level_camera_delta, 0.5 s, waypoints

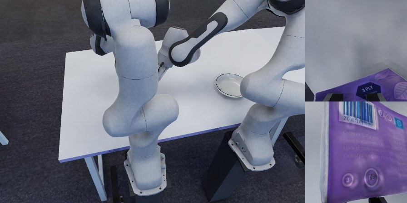R 15 717 763, -35 88 -31, 25 41 88, 22. L -107 714 796, 29 85 -44, 25 38 89, 22. Camera 827, 0 75 67, 100 0 0

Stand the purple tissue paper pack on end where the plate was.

R563487459477495510499 L572493448473493508499
